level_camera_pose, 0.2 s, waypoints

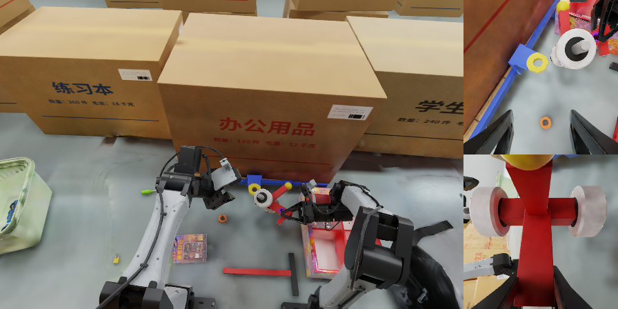R 187 724 319, -92 37 11, 39 89 24, 28. L -8 639 361, 62 71 34, 40 8 -91, 57. Camera 863, 1 79 62, 100 -1 0
R547681330408537511539589524028 L498660340562571534540508409057

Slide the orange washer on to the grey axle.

R547681330408537511539589524000 L495672341557576532546503411056
